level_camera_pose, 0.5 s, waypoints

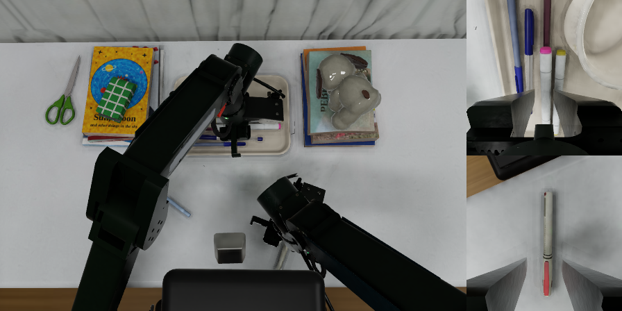R 105 802 43, 1 100 -2, -93 1 36, 36. L 0 816 282, 14 99 1, -2 -1 100, 25. Camera 843, -1 97 26, 100 1 0
R526701261501600498407501536036 L500704320514599501498499600025

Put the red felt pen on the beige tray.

R526705261501600499407502536037 L501704320516599499498501600026
